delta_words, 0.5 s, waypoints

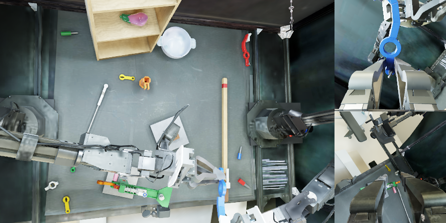R 263 500 -257, -83 36 -43, -55 -67 50, 19. L 245 468 -115, 98 -14 -13, 5 85 -53, 11. Camera 850, 25 96 7, 97 -26 0

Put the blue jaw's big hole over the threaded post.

R right 4 down 99 near 24 tipnear 18 ccw 6 tipright 7 open 1 L right 16 down 29 near 89 tipnear 1 cw 13 tipleft 29 close 11
